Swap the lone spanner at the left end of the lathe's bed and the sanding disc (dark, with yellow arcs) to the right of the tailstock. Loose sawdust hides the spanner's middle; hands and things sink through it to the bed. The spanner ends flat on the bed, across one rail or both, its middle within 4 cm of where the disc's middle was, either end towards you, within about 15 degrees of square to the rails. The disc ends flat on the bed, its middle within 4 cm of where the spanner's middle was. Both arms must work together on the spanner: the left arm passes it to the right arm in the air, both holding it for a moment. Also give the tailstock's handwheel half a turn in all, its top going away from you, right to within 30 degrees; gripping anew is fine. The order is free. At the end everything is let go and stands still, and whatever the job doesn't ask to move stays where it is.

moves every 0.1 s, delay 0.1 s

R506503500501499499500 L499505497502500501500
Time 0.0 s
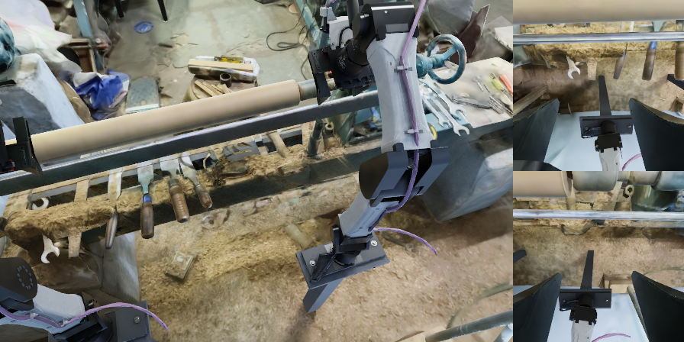C557 R544641390485588545595501530087 L375644339490590543596498527087

R513506500502498498500 L498509495503499501500
R527513500506495495500 L496518488507498503500
R539514498510492493500 L494520481512497505500
R552517494513488490500 L494529472516497506500
R558521494514484488500 L494535470518497507500
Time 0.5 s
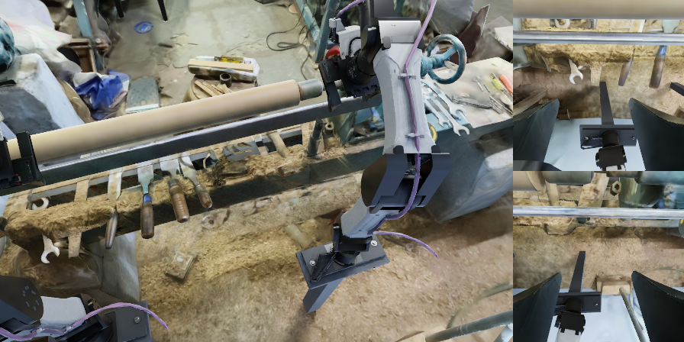C557 R557649391490586550595493532087 L371655336483584551595500532087

R561525495514481486500 L493541473518498506500
R559528497514479486500 L493543478517499505500
R557528499514477485500 L491545487516501505500
R555528501515476485500 L490546494516502505500
R550529507515476483500 L487546502515502505500
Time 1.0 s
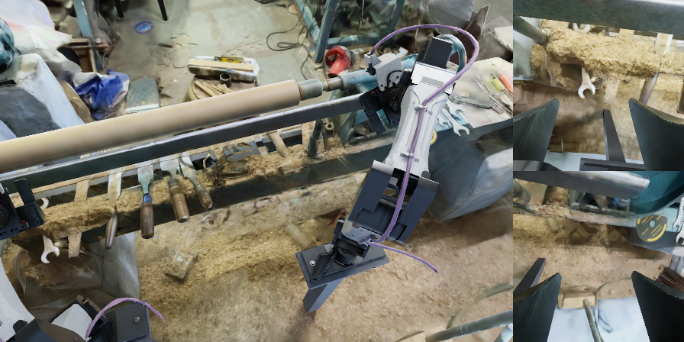C557 R586663388498579562586471541087 L363675327470568567591501541087

R547531512515476482500 L486547507515502505500
R542536519514476480500 L488543508513502504500
R540543523513478479500 L491540506511502502500
R537549525511479479500 L495530505508502500500
R536550524510481480500 L498522504506501499500
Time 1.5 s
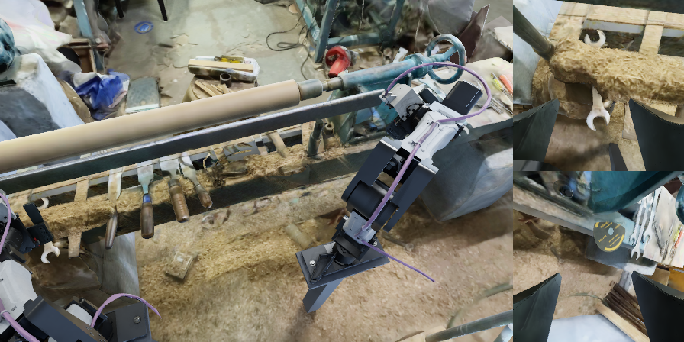C557 R610679396504565576562439549087 L355693329463552577591502542087

R537550524510482480500 L501510503505501498500
R537551524510482480500 L502503502503501498500
R532546521509483482500 L502499502503501498500
R527542518508485484500 L501497502503501499500
R517529514507487488500 L501497502503501499500
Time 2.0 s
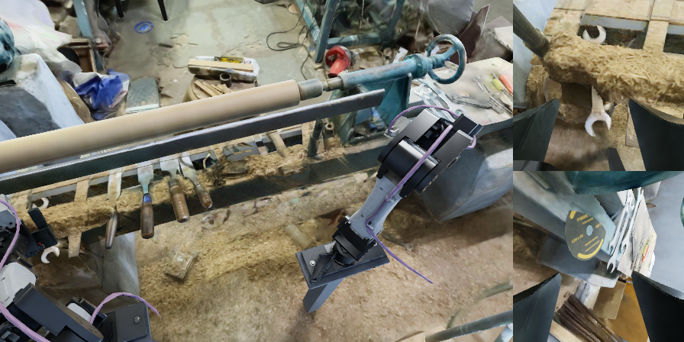C557 R629700406507552585532418548087 L355696330464551578591500542087

R510520510505490492500 L501497502
R504506507504493495500 L501498502
R503497506504495497500
R502493505503497498500
R503494504503498499500
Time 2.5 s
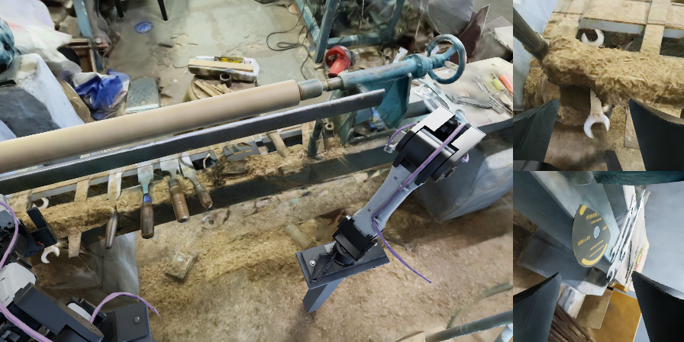C557 R631706408504550586523416548087 L355695330465549580591498541087

R503494503503498499500
R503494504503498499500
R503495503
R503495503
R502496502
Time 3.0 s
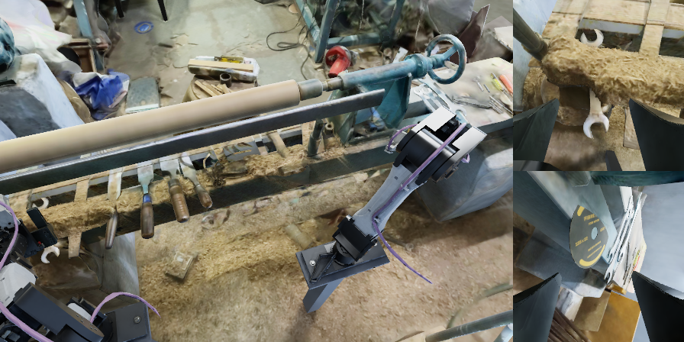C557 R631705408503549587522414547087 L356695330465549580591498541087

R502498501
hold
hold
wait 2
R501502500502499499500 L499503502500500501483
R502504500504498498500 L498507504501499501483
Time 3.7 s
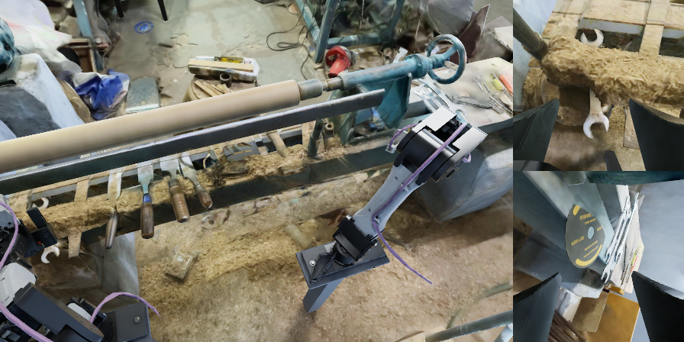C557 R632704409504547588521413545087 L355695330465549580591499541080

R503511498508496497500 L498516508502498501490
R501517495511495497500 L497523511503497501500
R497527492513492498500 L498530514503497500500
R492534491514490499500 L498534514503496499500
R489533494513490501463 L499534511501496497500
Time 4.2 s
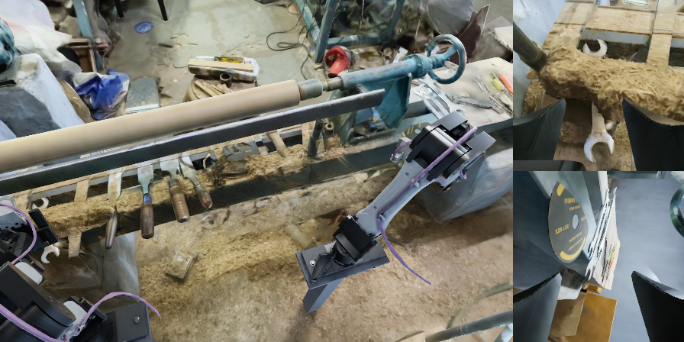C557 R639706409505526596503404526087 L352702336460539583591502542070

R485530498511491503463 L500532507500496496500
R483522505507493506479 L499525504499496497500
R485516510505495507500 L500521503499497498500
R489508514503497505500 L500515502
R490506516502498505500 L501511501
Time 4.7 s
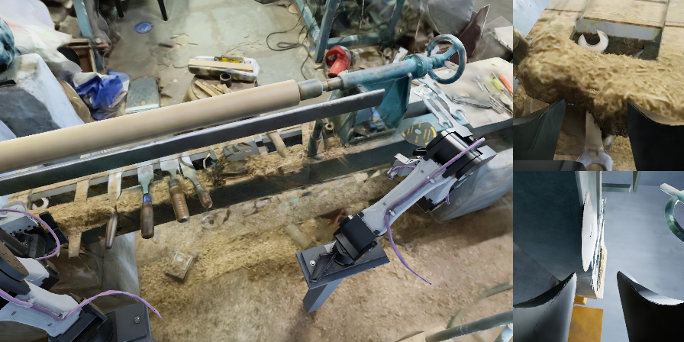C557 R637713410498513599498401513050 L352712339459539582589499545070

R488506515501499505500 L501506501
R490506512500500505500 L502506500
R494506507499501505500 L502506500
R496505505499501504500 L502506500
R497504504499501503500 L502506500
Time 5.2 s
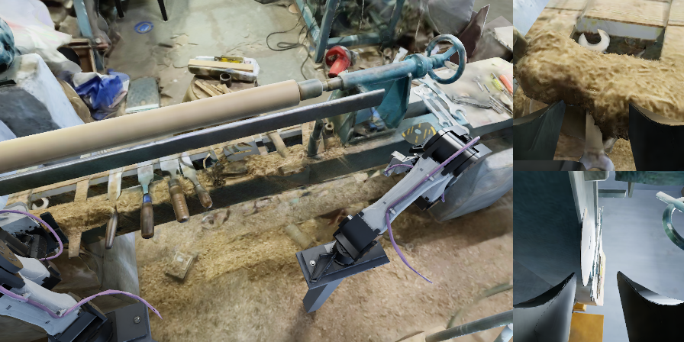C557 R635713413495510599499401510050 L351712339458538583589500545070

R497505503498501503500 L502506500
R497505503498502503500 L502505499
R497504503498502503500 L502505499
R497504503499501502500 L502505499
R497504501 L503505499
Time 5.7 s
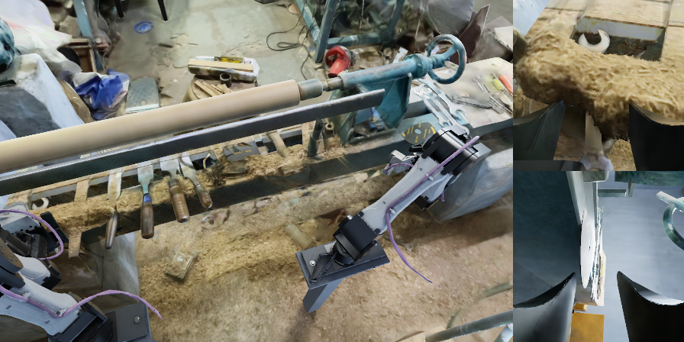C557 R634714415495511599500401511050 L351712339458538582589500546070

R498503500 L503505499
R498503499 L503505499
R498502499 L503505499
R498502499 L503505499
R498502499 L503505499
R498502499 L503505499
R498501499 L503505499
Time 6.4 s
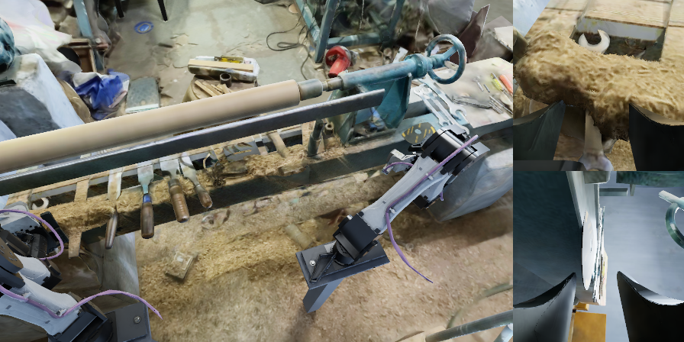C557 R634714415496511599502401511050 L351712339458538582589500546070

L503505499
L503505499
L503505499
L503505499
R500499500500500500460 L503505499498501498460
R501499500500500500460 L503505499498501498460
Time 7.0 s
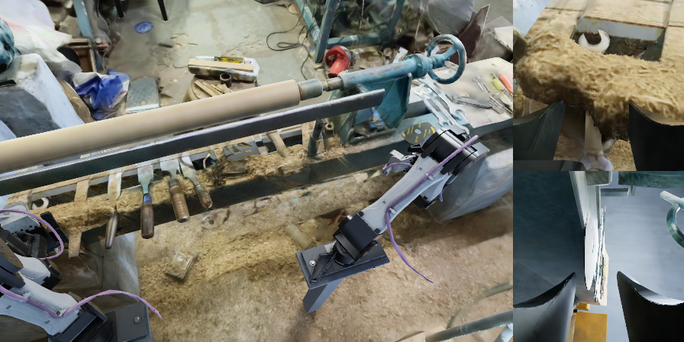C557 R634715414496511599502401512034 L351712339458538582589500546053

R501499500500500500467 L501504499499500499460
R501499500500500500489 L501503499499500499460
L501504499499500499460
L501504499499500499460
L501504498
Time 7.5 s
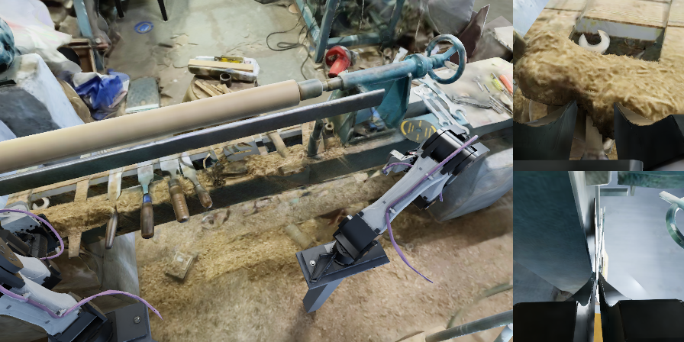C557 R634714414496511599501401511003 L351712339458538582589500546040

R501498500 L501502498
R501496499 L501500497
R500489496498501501498 L501492496
R499482492497501501498 L501486494499501499490
R495473483495503502498 L502477490499502500490
R493467476493504501498 L501467488501504502490
R492463473491504500498 L500457484502507504490
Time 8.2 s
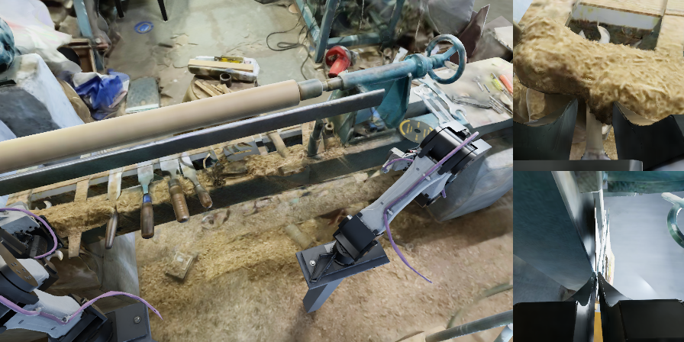C557 R630711411495520598511403520003 L355712334462548579589495545041

R495460471491505497498 L499448484503510507490
R498463476495504496498 L496441489505512510490
R499466483499503495498 L492437495508513514490
R502478491501501494498 L488439502509513516490
R504487493501501495498 L487445505509512516490
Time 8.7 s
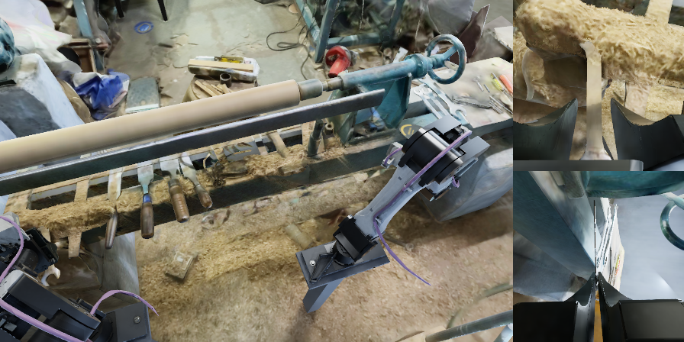C557 R626702403499531595515406531003 L360705323472557577591489541040

R506489495501501495498 L487454509509510515490
R505489496502501496498 L487460510509507515490
R505487497502501496498 L487463510508505514490
R505487497502500496498 L487465509508504513490
R505488498502500496498 L487466509507504512490
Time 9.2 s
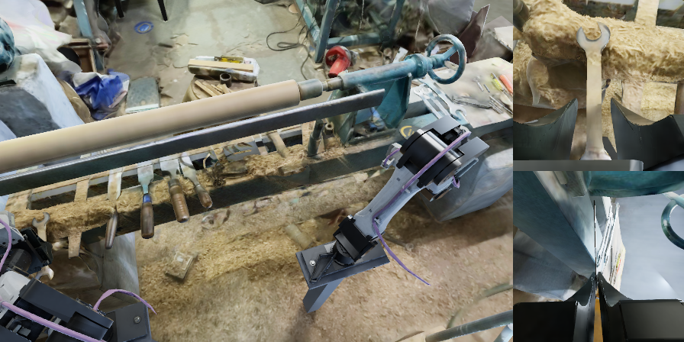C557 R627701402500532595514406531003 L360702323474555580593491536040

R503493499502500497498 L487467509507504512490
R500497501 L488471508506503510490
R499498501 L493482505504502506490
L496491502502501503490
L498497501
